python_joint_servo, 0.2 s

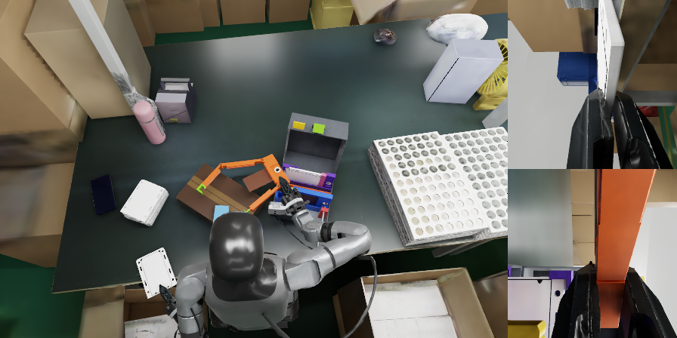R joints -50 -71 83 -31 -6 39 -44, 332 -123 168, 93 38 0, 0 0 100, 14. L joints 43 7 5 19 56 1 71, 24 306 3, 77 63 0, 0 0 -100, 6. Camera -131 -30 1120, 47 0 -88, -5 -100 -2
right.servo_j([-0.872, -1.241, 1.453, -0.536, -0.108, 0.677, -0.764])
right.gripper.move(0.014)
left.servo_j([0.747, 0.123, 0.081, 0.335, 0.969, 0.025, 1.242])
left.gripper.move(0.006)

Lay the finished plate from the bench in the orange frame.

right.gripper.move(0.000)
left.servo_j([0.739, 0.127, 0.090, 0.332, 0.964, 0.030, 1.235])
left.gripper.move(0.000)
